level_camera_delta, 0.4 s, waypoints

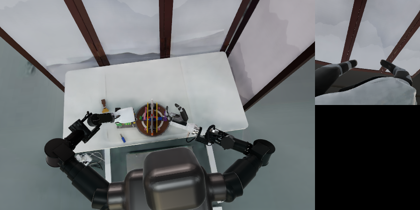R 62 962 362, -23 -21 95, -93 35 -15, 38, tips -32 127 185, -37 179 193, -34 130 137, -57 133 135, -75 133 133. L -173 1108 328, 3 100 -5, 100 -3 6, 12, tips 46 133 179, 52 162 187, 48 129 136, 70 130 131, 89 132 128. Camera 1244, -1 93 36, 100 2 0

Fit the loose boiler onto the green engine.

R500500500500500500505t500501500i500499500 L493501500500499500488t500500500i500500500r500500500
